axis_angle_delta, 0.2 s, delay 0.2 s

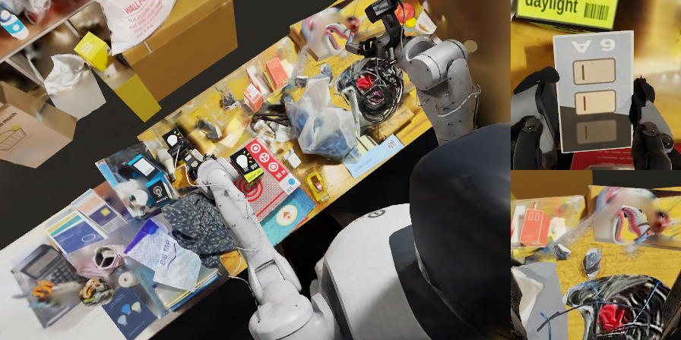R 564 -254 327, 81 11 -57, 14 -99 2, 120. L 488 312 40, 48 19 -85, 38 -93 0, 52. Camera 175 226 1129, 20 -7 -98, -39 -92 -1

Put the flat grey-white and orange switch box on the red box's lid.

left position: -0.1 0.0 1.4; rotation: -0.41 0.91 -0.02 0.2; gripper: 3.0
